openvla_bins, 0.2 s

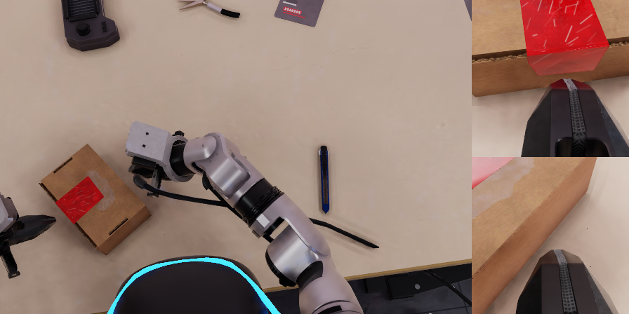R -166 20 804, -81 15 57, 13 -90 42, 0. L -291 101 761, 71 -19 68, 54 76 -36, 0. Camera 791, -1 -40 -92

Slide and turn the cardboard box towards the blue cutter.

121 135 128 127 128 128 0 136 124 133 128 128 128 0
